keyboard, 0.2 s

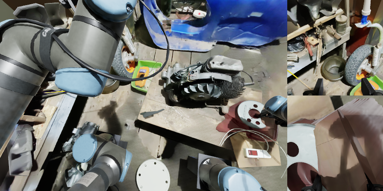R 638 793 142, -10 99 8, 79 13 -59, 60. L -204 303 358, -49 68 55, 75 1 66, 62. Camera 850, -10 92 38, 99 11 0

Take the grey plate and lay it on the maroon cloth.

R> a7 f17 s5 l1 x14
